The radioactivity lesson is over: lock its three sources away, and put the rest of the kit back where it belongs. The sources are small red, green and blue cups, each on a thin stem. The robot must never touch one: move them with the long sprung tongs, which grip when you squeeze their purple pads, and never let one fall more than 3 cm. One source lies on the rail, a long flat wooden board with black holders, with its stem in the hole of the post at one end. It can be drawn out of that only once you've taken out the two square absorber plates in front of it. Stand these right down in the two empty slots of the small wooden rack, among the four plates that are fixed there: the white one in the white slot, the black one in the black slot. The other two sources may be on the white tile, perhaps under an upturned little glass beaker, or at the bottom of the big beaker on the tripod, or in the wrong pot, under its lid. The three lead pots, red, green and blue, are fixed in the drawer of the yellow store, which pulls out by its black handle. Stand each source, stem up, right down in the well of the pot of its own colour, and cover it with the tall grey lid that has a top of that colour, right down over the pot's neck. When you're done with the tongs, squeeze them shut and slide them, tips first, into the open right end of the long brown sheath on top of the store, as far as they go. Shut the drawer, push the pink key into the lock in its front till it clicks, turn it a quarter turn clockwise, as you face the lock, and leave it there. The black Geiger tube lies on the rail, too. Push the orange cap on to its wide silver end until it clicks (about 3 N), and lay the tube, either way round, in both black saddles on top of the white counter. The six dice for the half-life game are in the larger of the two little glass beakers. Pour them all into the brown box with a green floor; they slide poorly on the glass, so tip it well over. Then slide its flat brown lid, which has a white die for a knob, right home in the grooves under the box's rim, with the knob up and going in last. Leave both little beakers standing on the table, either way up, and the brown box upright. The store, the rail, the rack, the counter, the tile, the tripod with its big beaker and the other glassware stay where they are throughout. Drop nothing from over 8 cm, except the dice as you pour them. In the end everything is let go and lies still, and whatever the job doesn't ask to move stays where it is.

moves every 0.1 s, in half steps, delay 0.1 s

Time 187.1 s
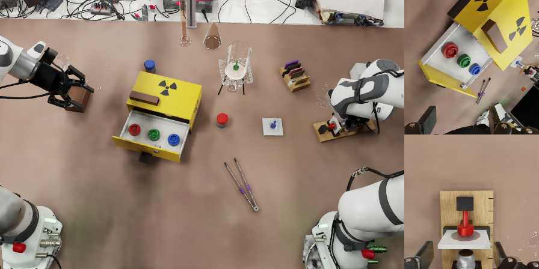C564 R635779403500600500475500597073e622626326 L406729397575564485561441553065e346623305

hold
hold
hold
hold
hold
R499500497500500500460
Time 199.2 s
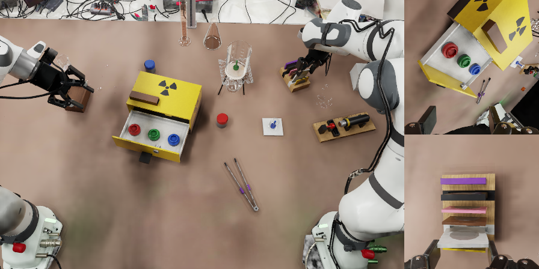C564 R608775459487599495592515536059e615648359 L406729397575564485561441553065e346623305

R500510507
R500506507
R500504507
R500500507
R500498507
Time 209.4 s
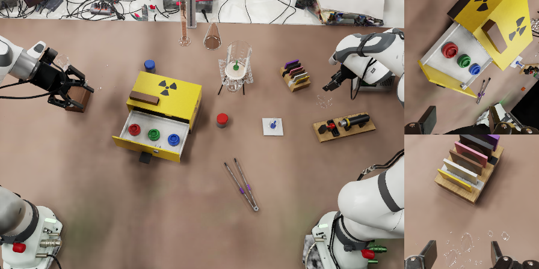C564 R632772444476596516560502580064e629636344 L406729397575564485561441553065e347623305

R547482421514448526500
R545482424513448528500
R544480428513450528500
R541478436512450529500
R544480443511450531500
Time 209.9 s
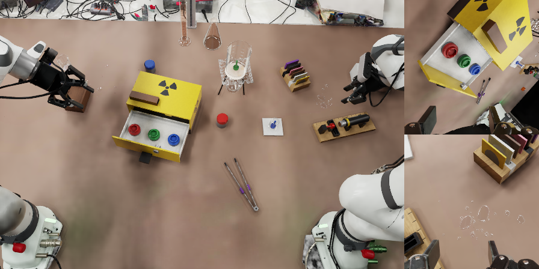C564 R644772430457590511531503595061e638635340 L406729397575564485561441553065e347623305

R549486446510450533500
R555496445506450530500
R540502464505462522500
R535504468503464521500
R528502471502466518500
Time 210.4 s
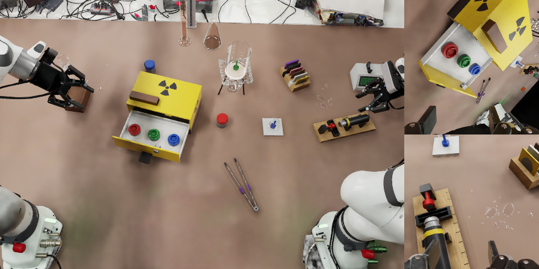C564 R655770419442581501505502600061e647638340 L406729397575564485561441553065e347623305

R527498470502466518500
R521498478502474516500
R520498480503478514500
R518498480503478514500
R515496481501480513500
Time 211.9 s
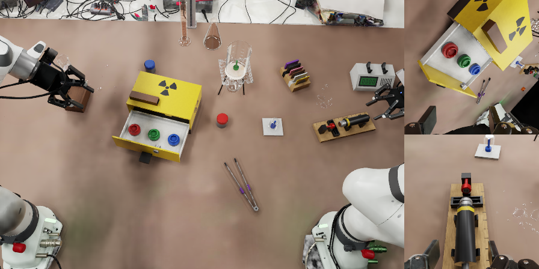C564 R665771411433572484478501598061e659648344 L406729397575564485561441553065e347623305

R492492495501494506500
R493494496502496504500
R497496498
hold
hold
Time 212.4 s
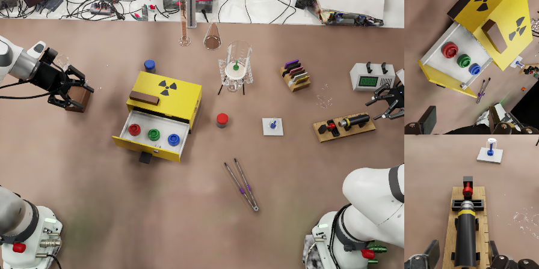C564 R664770411432571483476500597061e659648344 L406729397575564485561441553065e347623305

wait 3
R488528497
R482550495
R480558494
R474562495
R473554494e513512501
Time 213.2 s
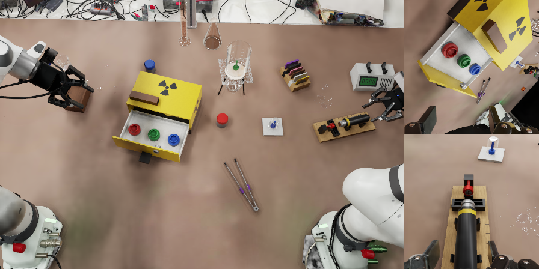C564 R662775410431570482475500597061e660649345 L406729397575564485561441553065e347623305

R472544496e512506496
R474534495
R482526491
R487522491
R488520492
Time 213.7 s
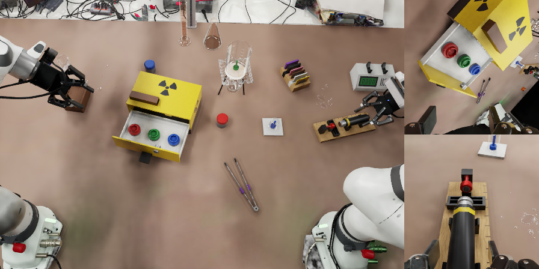C564 R658782410430569483475499597061e663652346 L406729397575564485561441553065e347623305

R485520493e510498488
R485520493e514500485
R485522493
R491518492498504496500
R494514494496504495500
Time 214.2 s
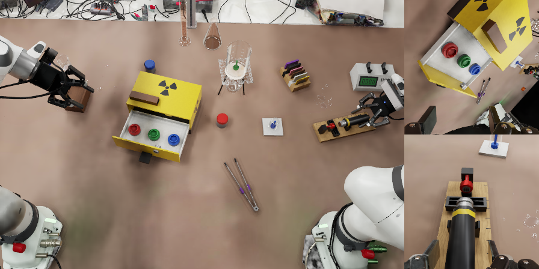C564 R655784409430570483474498596061e664652345 L406729397575564485561441553065e347623305

R496510495496504495500
R497508498497504493500
R499508497497504493500
R499508497497504493500
R498506496498504496500
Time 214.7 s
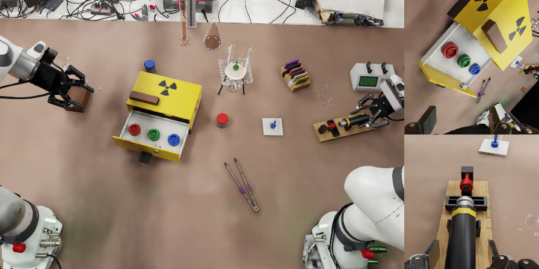C564 R655785409431570483474499597061e665653344 L406729397575564485561441553065e347623305

R498502496
R499500497
R499496497
R501494498
R501494498
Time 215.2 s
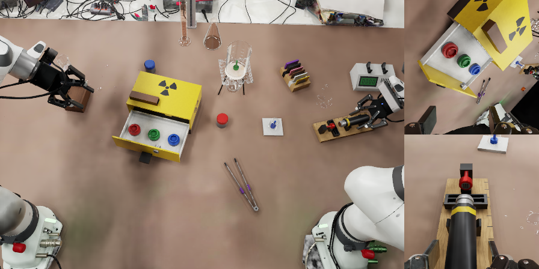C564 R655786408431571483476500597061e665653344 L406729397575564485561441553065e347623305

R501494498
R501494498
R499496497
hold
hold
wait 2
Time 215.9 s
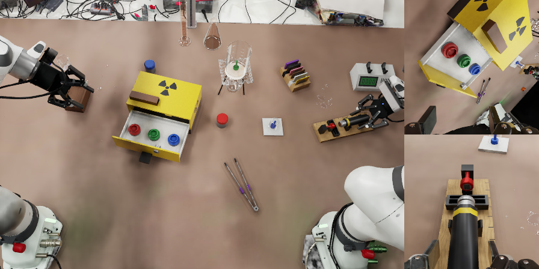C564 R655785408432571483476500597061e664652344 L406729397575564485561441553065e347623305

hold
R501500503500500500460
R501500503500500500460
R501500503500500500460
R501500503500500500460
R501500503500500500467
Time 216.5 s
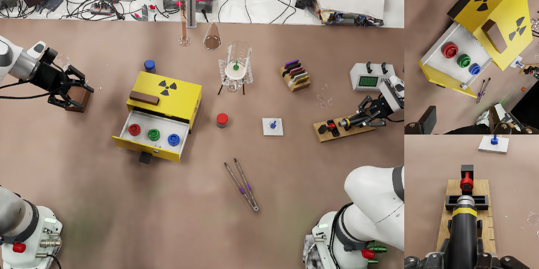C564 R655785408432571483476500597033e664652344 L406729397575564485561441553065e347623305

R501500503500500500467
R501500503500500500467
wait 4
R501470503
R499440502
R511414490500506493490
R519396479500514486490
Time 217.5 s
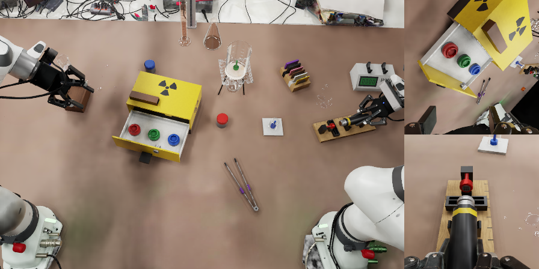C564 R655783409432572483476500597033e663650343 L406729397575564485561441553065e347623305

R531412460500524474490
R535436442502530468490
R539460432501534462490e417412415
R542476427502536461490
R544480428500536460490
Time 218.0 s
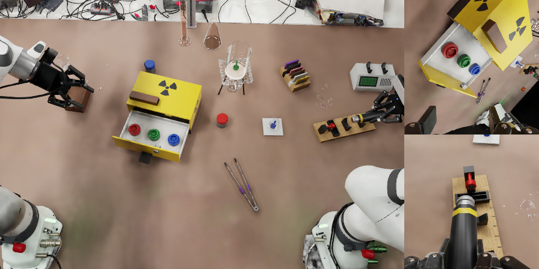C564 R664771404445583492489503599033e653637333 L406729397575564485561441553065e347623305

R545480431500536460490
R542478435498536458490
R545476434497536457490
R549476432495534456490
R553476429493534455490
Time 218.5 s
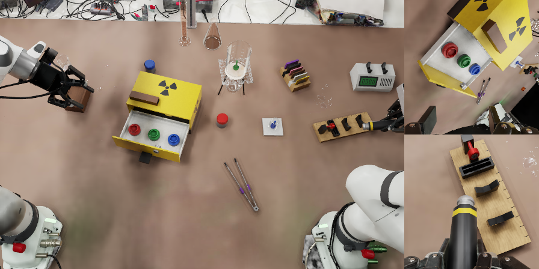C564 R673769394467594502513503599033e640628322 L406729397575564485561441553065e347623305

R555476431491534456490
R556476432488534456490
R555476433487532458490
R556476436487532458490
R556476436486532460490
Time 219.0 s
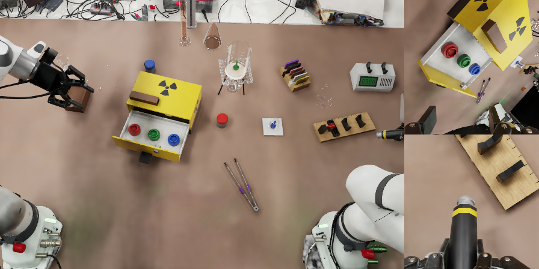C564 R684767383494600498535504594033e630624315 L406729397575564485561441553065e347623305

R557474437483532460490
R556474439482532462490
R557474442480532461490
R556474443479532463490
R555474440476532463490
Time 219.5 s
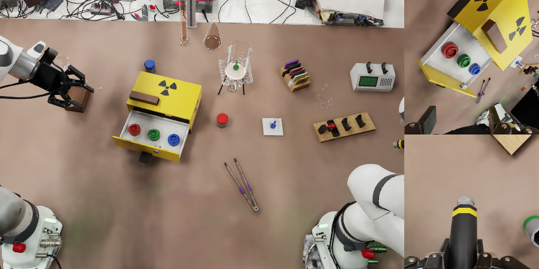C564 R695764372517598485555503583033e626623312 L406729397575564485561441553065e347623305

R556472439474534466490
R560470441471534467490
R564468446470534469490
R565472451469532470490
R566478457468532472490
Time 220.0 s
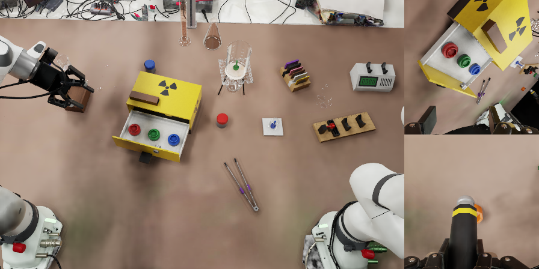C564 R704760359532588464572502569033e626623313 L406729397575564485561441553065e347623305

R567486460470532473490
R550496478478524483490
R547512483481522485490
R541522484483518486490
R539522485483516486490
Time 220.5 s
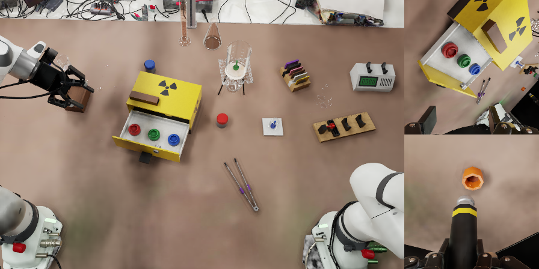C564 R712757351536576446583500555033e634625316 L406729397575564485561441553065e347623305

R529530492488510492490
R523530501492506497490
R518528505494502498490
R517522504
R516520501
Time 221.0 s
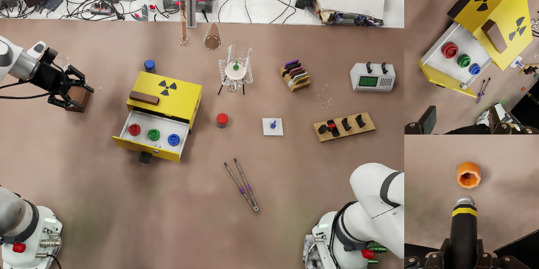C564 R714762350536572441586499551033e642628320 L406729397575564485561441553065e347623305

R516520501
R516520501
R516518501
R515514503
R515508503
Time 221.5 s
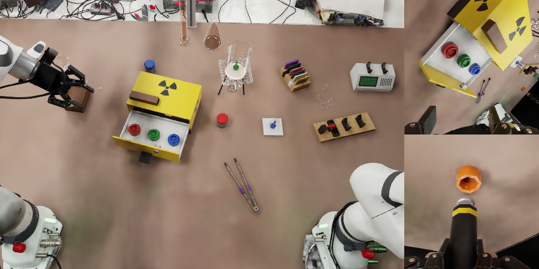C564 R714765349536572440586499550033e645629321 L406729397575564485561441553065e347623305

R517504504
R517502504
R515502503
R513504501
R506504502
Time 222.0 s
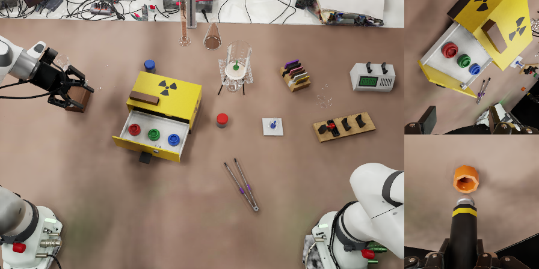C564 R715766349536571440586499550033e646630321 L406729397575564485561441553065e347623305

R503502502
hold
hold
R497496501
R498496499
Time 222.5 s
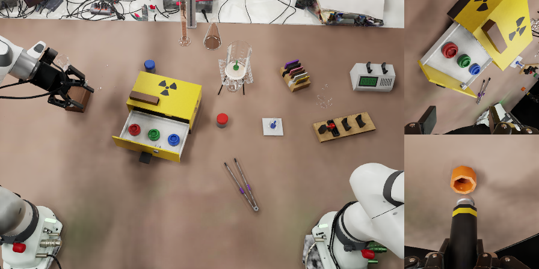C564 R716767350536570439586500550033e648630322 L406729397575564485561441553065e347623305

R499496497
R499498497
R499498497
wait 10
R494504501
R489512502502500501490
R488514504
R488518507
R490522508
R492524509
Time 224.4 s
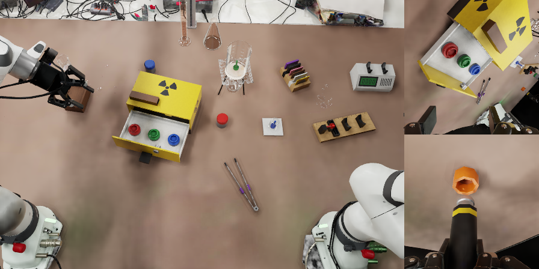C564 R715767350536570438587500550033e648630322 L406729397575564485561441553065e347623305

R495528508
R496534509
R496534509
R496532509
R499528509
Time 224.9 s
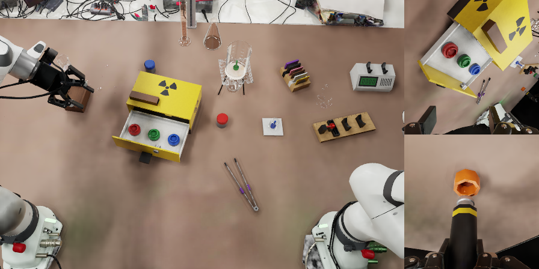C564 R714769350537570439586499550033e648631323 L406729397575564485561441553065e347623305

R499524509
R501522510
R501518510
R502514508
R503508507
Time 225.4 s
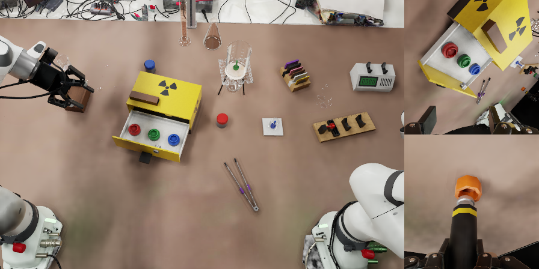C564 R714771350536571439586500550033e650632324 L406729397575564485561441553065e347623305

R504502505
R503498502
R502496501
R500496500
R499496497
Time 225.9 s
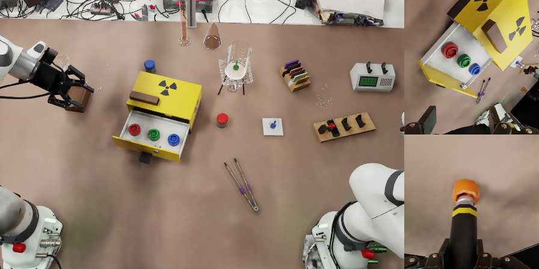C564 R714772351536571439586500550033e651632324 L406729397575564485561441553065e347623305

R499496497
R499496497
R499496497
R499496497
R499496497
R499496497
R499496497
R499496497
R499496497
R499496497
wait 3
R498502499
R500508500
R500512500
R500518500
R500524500
R497532501
R496538502
R496542502
R495540504
R497540505
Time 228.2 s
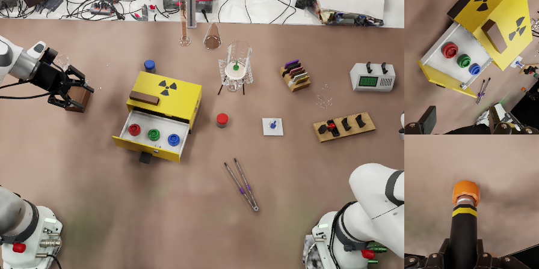C564 R714774350536570439586500551033e652633325 L406729397575564485561441553065e347623305

R500540507
R501536510
R501534510
R500532512
R500530512
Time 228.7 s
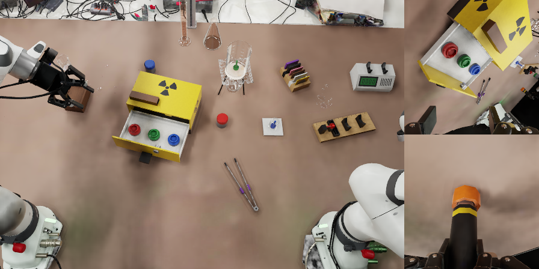C564 R714776349536570438586500551033e654634326 L406729397575564485561441553065e347623305

R500528512
R500526512
R501524510
R502516508
R500516507
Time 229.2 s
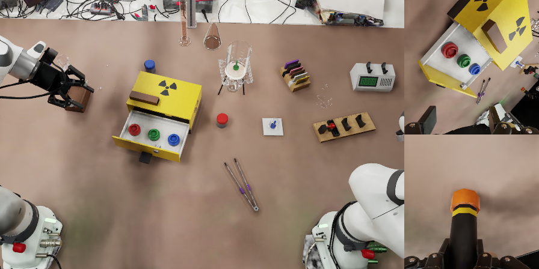C564 R714777350536570439586500551033e655635326 L406729397575564485561441553065e347623305

R498516506
R497516505
R497516505
R498470503
R498426503503502502490
R492402523511514505490
R484382540518524509490
R476388556522532510490
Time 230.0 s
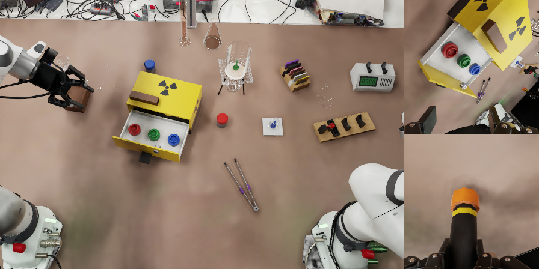C564 R715773353533573440588499547033e652633325 L406729397575564485561441553065e347623305

R471404562526536512490
R469430566527538513490
R470448569528540511490
R470460571530540510490
R469466573529542507490
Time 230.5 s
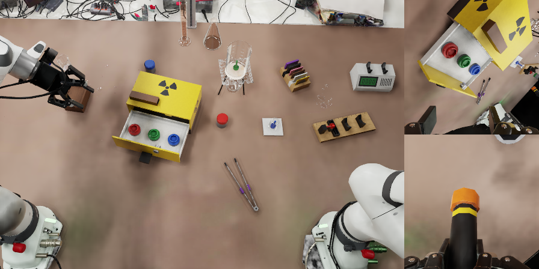C564 R711760367516584449597496525033e646630322 L406729397575564485561441553065e347623305

R470474576531544503490
R469482580532544502490
R470488583534544498490
R471492586534544498490
R471492589534544498490
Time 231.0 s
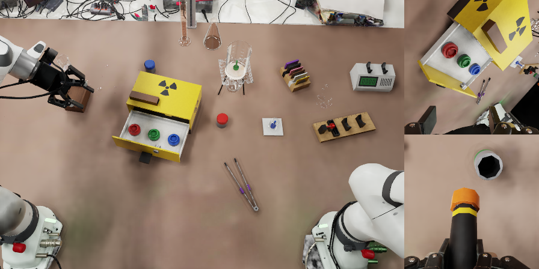C564 R707757381505593463600494498033e645630323 L406729397575564485561441553065e347623305

R471490589534544498490
R472490591535544497490
R472490591535544497490
R472492591535544494490
R468494589533544493490
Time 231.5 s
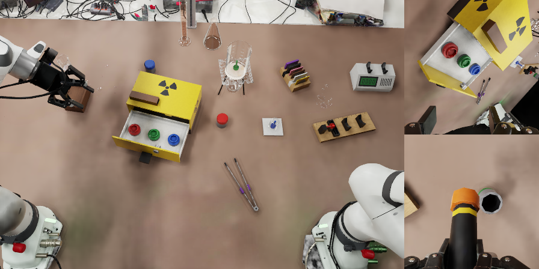C564 R704757398502599483595493470033e645630323 L406729397575564485561441553065e347623305

R467496588533544490490
R465496587531544489490
R465496587529544488490
R469494585529544485490
R474494584526542481490
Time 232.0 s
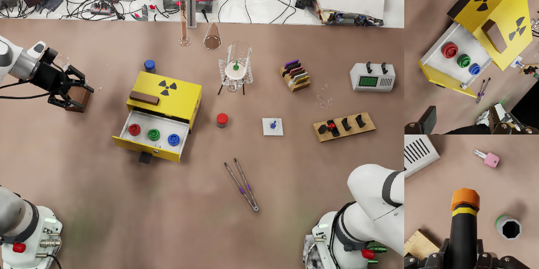C564 R699757415508600501582494444033e644630325 L406729397575564485561441553065e347623305

R481496581526542479490
R482496579524542478490
R484496580522542476490
R484494583522542476490
R487492587522542476490
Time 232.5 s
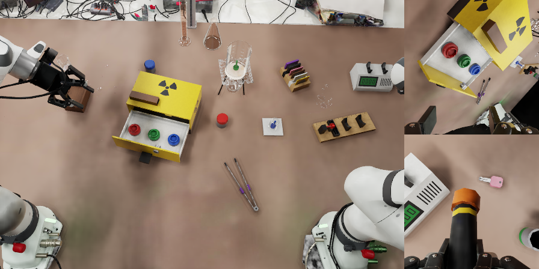C564 R695757430524596511563493423033e642631330 L406729397575564485561441553065e347623305

R491492592524540475490
R492494593522540474490
R493498591519542474490
R496500590516544472490
R497502593514544471490
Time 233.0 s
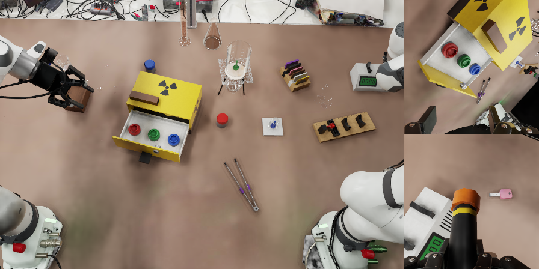C564 R690758445543589514539496408033e640636340 L406729397575564485561441553065e347623305

R498504594512542470490
R499508590511540472490e472564591
R503510580509536475490e471566586
R506508568506530476490
R510502547504522483490
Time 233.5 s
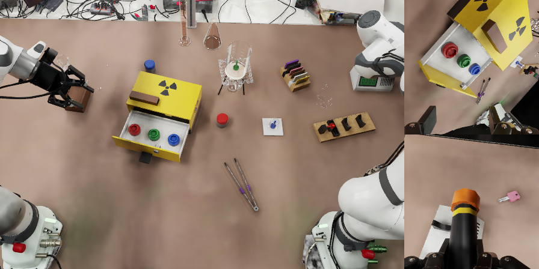C564 R687761459560579507515498401033e636645354 L406729397575564485561441553065e347623305

R513500539503518485490
R515496531503516488490
R514494526503516488490
R510494525502514489490
R506494523502512489490
